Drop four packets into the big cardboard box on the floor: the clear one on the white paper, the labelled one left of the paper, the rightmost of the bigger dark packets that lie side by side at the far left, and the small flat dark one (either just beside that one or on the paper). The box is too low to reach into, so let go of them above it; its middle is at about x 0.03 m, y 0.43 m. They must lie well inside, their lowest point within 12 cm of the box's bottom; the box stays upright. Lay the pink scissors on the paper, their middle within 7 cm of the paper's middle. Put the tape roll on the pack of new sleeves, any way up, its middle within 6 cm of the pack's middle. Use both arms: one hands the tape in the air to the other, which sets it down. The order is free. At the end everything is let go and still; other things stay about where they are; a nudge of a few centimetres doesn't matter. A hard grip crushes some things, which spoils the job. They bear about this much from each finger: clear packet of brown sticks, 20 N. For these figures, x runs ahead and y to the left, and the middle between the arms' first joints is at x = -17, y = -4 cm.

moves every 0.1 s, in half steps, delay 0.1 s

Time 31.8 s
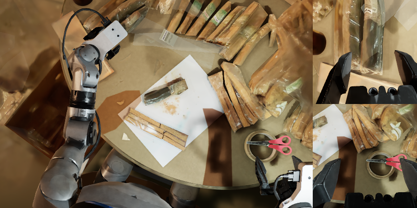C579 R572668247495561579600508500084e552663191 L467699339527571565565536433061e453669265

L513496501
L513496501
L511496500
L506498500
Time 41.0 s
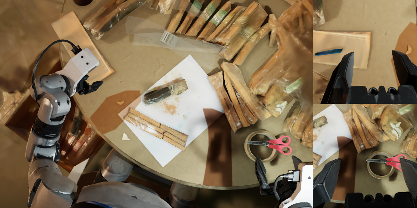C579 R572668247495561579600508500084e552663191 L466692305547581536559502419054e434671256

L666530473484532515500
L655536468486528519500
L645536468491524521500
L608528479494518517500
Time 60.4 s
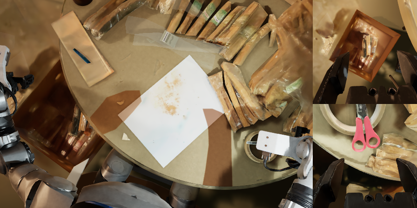C579 R596692258520597512518484597074e562644213 L403698308505586551600499493068e417662249

R515508500490486487500
R508500503496494495500
R503496507
R501494508
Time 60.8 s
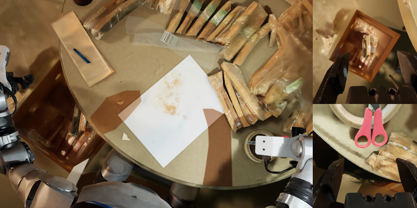C579 R598694257526596507508491599074e562645216 L403698308505586551600499493068e417662249

R501494508
R501494508
R500494506
R499498503
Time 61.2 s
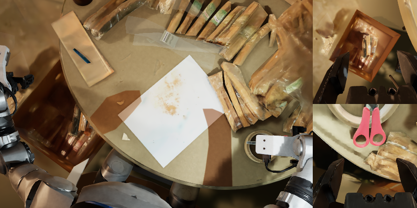C579 R598694258526596507508490599074e562644216 L403698308505586551600499493068e417662249

hold
hold
hold
hold
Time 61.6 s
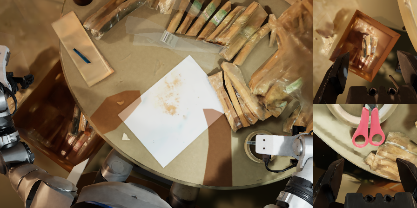C579 R598694258526596508508490599074e562645217 L403698308505586551600499493068e417662249

R501522502
R501544504
R503558501
R504558499
R505548496
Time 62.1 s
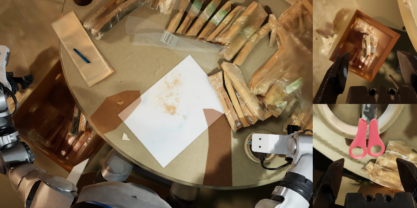C579 R597701260525596509508489599074e560647220 L403698308505586551600499493068e417662249

R506540493
R505522491
R503510492
R502502495499498498460
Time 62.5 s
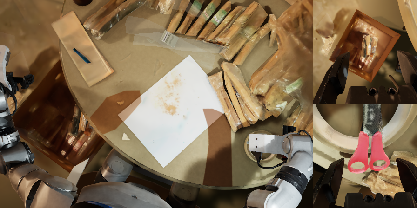C579 R598707260526596509508489599074e558649224 L403698308505586551600499493068e417662249

R502502495497498499460
R501502497499500498460
R502502495497500499460
R501502497500500500460
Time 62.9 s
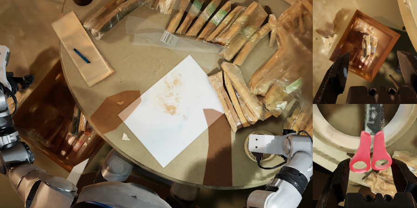C579 R598707260526596509508489599056e558649224 L403698308505586551600499493068e417662249

R502502495498500501460
hold
hold
hold
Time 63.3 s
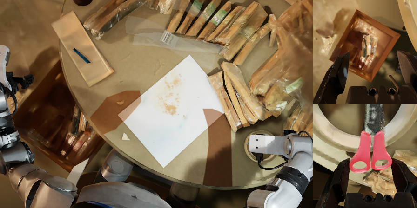C579 R598707259526596508508489599056e558648224 L403698308505586551600499493068e417662249

hold
R498478501
R498456501
R470434516503504501490
R443422529504510500490
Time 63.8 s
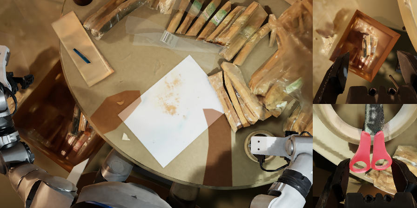C579 R598703258527596505507493599056e559648221 L403698308505586551600499493068e417662249

R400442546505516502490
R374466557505522502490
R359484556505528502490
R361488551502530499490
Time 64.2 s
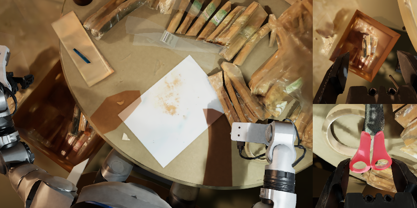C579 R580696265526597502516493599056e559650219 L403698308505586551600499493068e417662249

R365486551501530497490e472474582
R365492545500530500490
R360508532494530502490
R364510531493532503490
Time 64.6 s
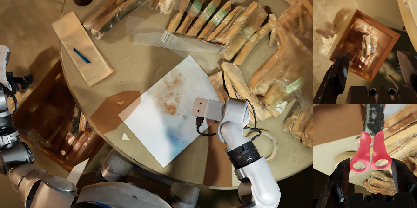C579 R555693276527596500529491595056e551648233 L403698308505586551600499493068e417662249

R394532527494530500490
R423556522497528499490
R465564514501518497490
R492558507501510497490
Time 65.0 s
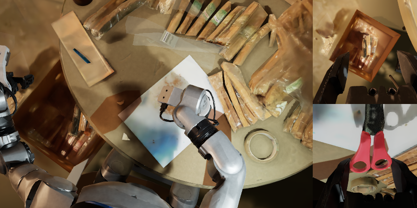C579 R534700280526596493541495591056e536649246 L403698308505586551600499493068e417662249

R507544506e479512502
R500536506e482504503
R499520503
R497508503
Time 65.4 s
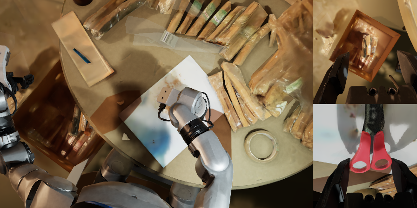C579 R534708280527596492545495589056e531653246 L403698308505586551600499493068e417662249

R497500503
R497498503
R497498503
R497498503
R497498503
R497498503
R497498503
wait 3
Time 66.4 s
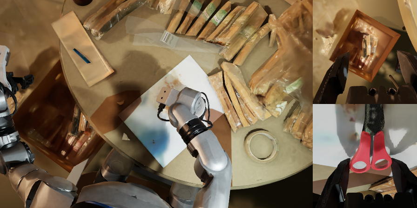C579 R534709281526596493545495589056e530653246 L403698308505586551600499493068e417662249

hold
R500500500500500500516
R500500500500500500516
R500500500500500500513
hold
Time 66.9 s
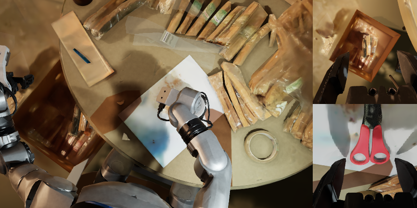C579 R534709281526596493545495589071e530652246 L403698308505586551600499493068e417662249

hold
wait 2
R502472499
R502444499
R520424490510512504465
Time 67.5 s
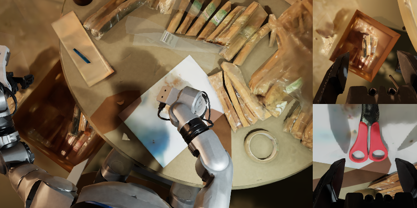C579 R534706281526596493545494589071e532651246 L403698308505586551600499493068e417662249

R539422480519524510465
R562442471533540519479
R563462469544546523500
R574476469551554525500e583520405
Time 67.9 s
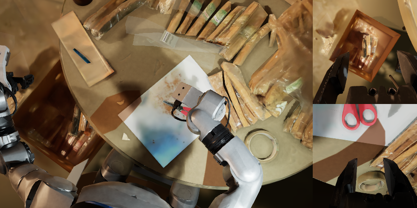C579 R544695276520598501560487579037e546646240 L403698308505586551600499493068e417662249

R581470476555554523500e563526398
R581474476553556526500
R587476480555556523500
R595476484556556523500
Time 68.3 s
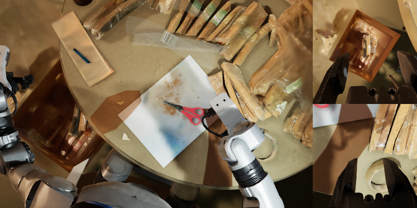C579 R559695267509597523586481548037e557653221 L403698308505586551600499493068e417662249

R602478481558558520500
R608484479557558518500
R607492477557558518500
R609498472552558518500
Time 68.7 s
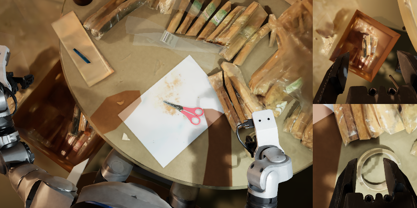C579 R574696262508587549599486509037e554662206 L403698308505586551600499493068e417662249

R607502466550558517500
R584504469537544513500
R562504473527532509500
R534500482512516504500
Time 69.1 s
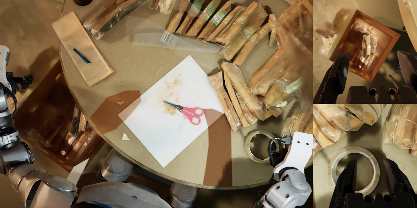C579 R589698257518573566597498476037e549668202 L403698308505586551600499493068e417662249

R515500488504506500500
R505500491
R503498492
R501500493
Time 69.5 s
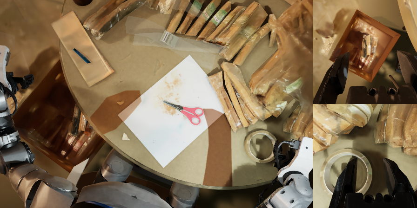C579 R591698256520570568596501471037e548669202 L403698308505586551600499493068e417662249

R501500493
R502498495
R501498497
hold
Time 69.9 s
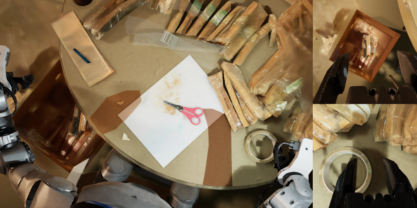C579 R591699255520570568596501471037e548669201 L403698308505586551600499493068e417662249

hold
hold
hold
R501522502
R500546504
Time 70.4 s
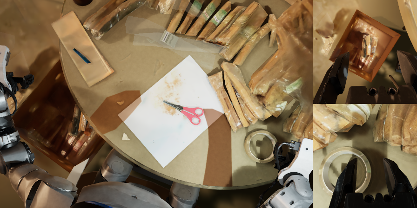C579 R592699255520570568596500471037e548669201 L403698308505586551600499493068e417662249

R499562503
R497564503
R497552503
R497542503
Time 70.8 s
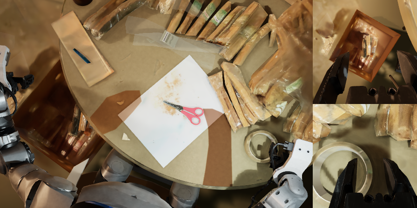C579 R592708255520570568596501471037e547670202 L403698308505586551600499493068e417662249

R495524504
R496512506
R494506507501500502463
R495504504501500502463
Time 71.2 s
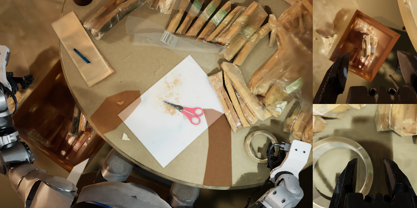C579 R592711255521570568596500471029e546671203 L403698308505586551600499493068e417662249

R495504504500500500479
R495504504499500503488
R495502504499498503488
R494504502499500503488
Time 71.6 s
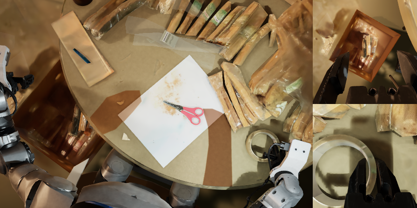C579 R592711256521570568596500471013e546671203 L403698308505586551600499493068e417662249

hold
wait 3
R498478501 L521498504502504499495
R498456501 L543494511506508498495
R492412507 L582486521511518496490
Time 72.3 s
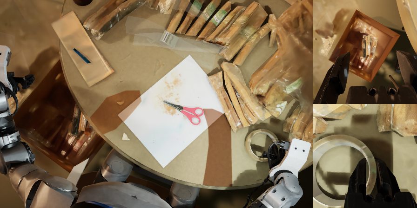C579 R590709256520571568595502470013e547670203 L406698308506585551600498491064e418664249

R490380513501498497490 L610480527515524494490
R452404547501490497490 L630476530517528495490
R411444580502482499490 L637474530519528494490
R387478601502476499490 L638474529519528494490
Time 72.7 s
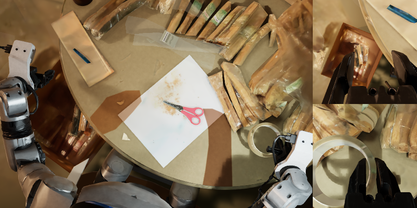C579 R585695262517571569597502474013e548669205 L424696313517580557597495478051e423668250

R389488600499478496490 L638474527519528494490
R391492599498478494490 L637476525518528497492
R391494599498478494490 L638476523518530497500
R389498600499478496490 L639478520512532497500
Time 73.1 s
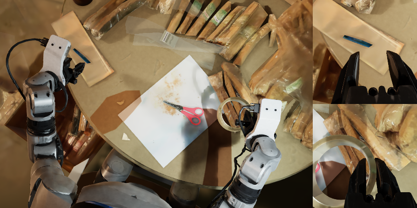C579 R564692281506570571599503489013e543670218 L449692317531572562592493461038e432672254

R392500601499480496490 L640478517507534497500
R392500601499480496490 L642480517503534497500
R392498603500478494490 L643486512499534498500
R395498600500478494490 L642486510499534498500
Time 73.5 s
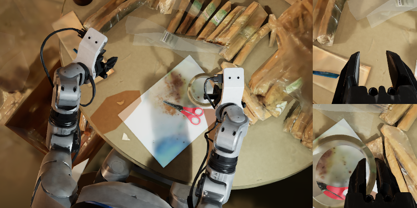C579 R543692300496570571600503502013e534667232 L473687320546568557582492444037e443671261

R398500596500480496490 L643486508501536497500
R424502575501484497490 L636486506501534497500
R446502554502488499490 L631486504501532497500
R475500529 L602488502502526499500
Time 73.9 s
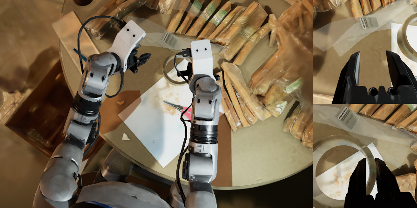C579 R528692315490571570599500514013e526659244 L497685322558567547569490429037e454667267

R485494517 L575490500502520499500
R494490511 L545492499502512499500
R494484511 L529490497504508499500
R494482511 L520488496504506499500
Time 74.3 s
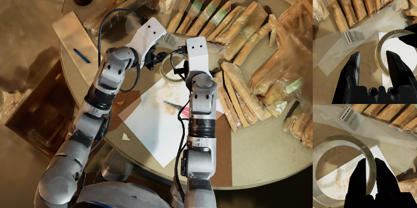C579 R526694316489572569599501515013e525656246 L506685323561567542563490423037e460663269

R494482511 L518484497504506499500
R495486509 L517486495504506499500
R496490506 L518486497504506499500
R497494503 L512488497
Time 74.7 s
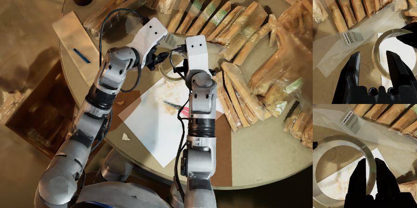C579 R525692317489571570599500516013e525656246 L507685322562567541563490423037e461663269

R499496503 L508490499
L504496499
L504496499
hold
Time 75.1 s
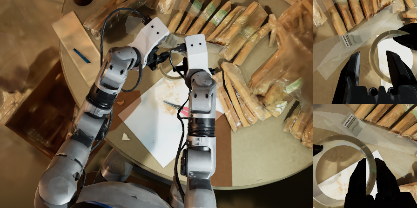C579 R525691318488570571599500516013e524655246 L508684322562566541562491422037e461663269

hold
hold
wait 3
L507516508
L514534514
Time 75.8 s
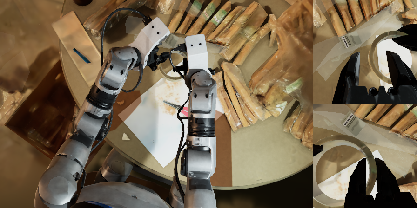C579 R525691318488570570599500516013e524655246 L509683322563566541561491421037e461663269

L514546514
L509548512
L506540509
L502542506
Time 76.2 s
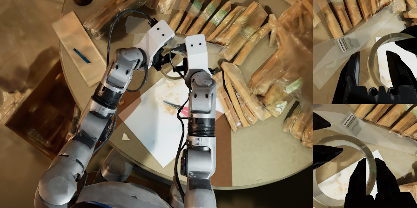C579 R525692318488570570599500516013e524655246 L512689324564565541560491421037e463663269

L497530503
L496518500
L494512500498498501463
L494510500498498501463
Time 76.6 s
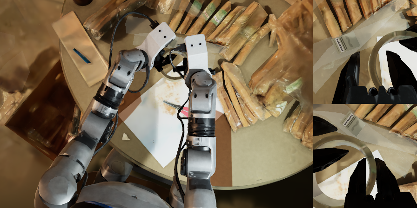C579 R525692318488570570599500516013e525655246 L513693324563565541560491421022e464663268

L496508500498498501479
L492510501499496503487
L492510501499496503487
L493508503499496503487
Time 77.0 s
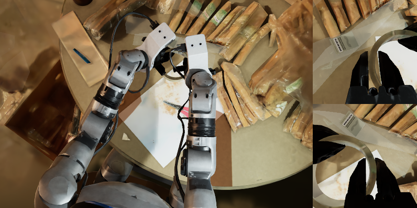C579 R525692318489570570599500516013e525655246 L513693324564565540560490420014e464663268

L493506503
L493506503
L494506502
L494504502
L494504502
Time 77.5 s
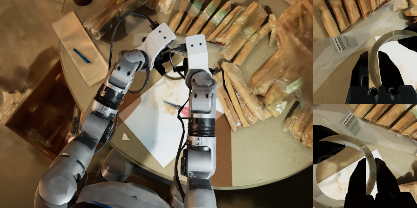C579 R525692318489570570599500516013e525655246 L513693324564565540560489421014e464664268

L494504502
L494504502
L494504502
L494504502
L494504502
L494504502
L494504502
L494504502
R498500501500500500524 L494504502
R498500501500500500524 L494504502
R499502498498500501517
R501504497 L515486494502508495490
R501504497 L512486497503506497490
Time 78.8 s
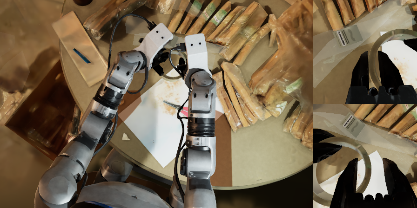C579 R525691318489570571599500516035e524655246 L511695324561567541563490423014e464664268

R503504497 L508488499
R503506497 L506492500
R503478492 L504492500
R503454486 L504496500
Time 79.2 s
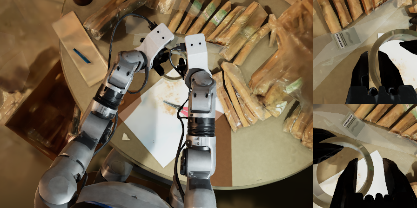C579 R525691318489570570599500516035e525655246 L512694324563566541562490422014e464664268

R530432456 L503496501
R556434424
R574448404 L477502501500490500490
R571462398 L449504501501482502490
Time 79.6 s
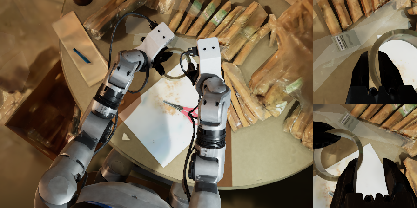C579 R532681309489570570599501515035e531658242 L512694324563566541561490422014e463664267

R556478420 L405504505501466502490
R535484441 L373504510503454503490
R512492471 L354502511503446501490
R509498486 L345498512503444503490
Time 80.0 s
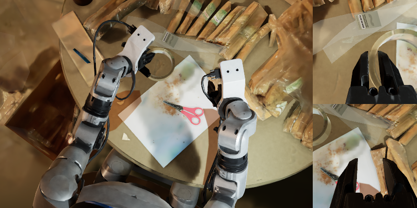C579 R542676296489570570599499516035e542661234 L496695325552566553576492435014e458671263

R505502496 L351498510503440503490
R507504495 L358502505501436502490
R509504496 L371506502500430500490
R509504496 L379508499498426501490
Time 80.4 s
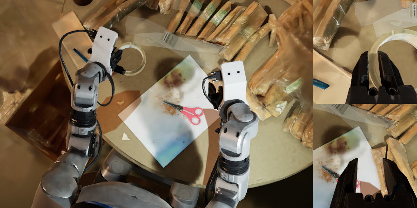C579 R542676296488570570599500516035e543661234 L473694327530565570594493466014e454675258

R507502497 L384512495497424503490
R506502498 L381512493495424504490
L387514493497426503490
L390516494499426503490
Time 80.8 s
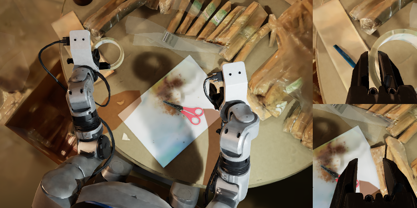C579 R543676295489570570599500516035e543661233 L454695328497566575599493511014e461676256

L396540498497438503490
L399560501495450504490
L424564504497470503490
L451552507499484503490
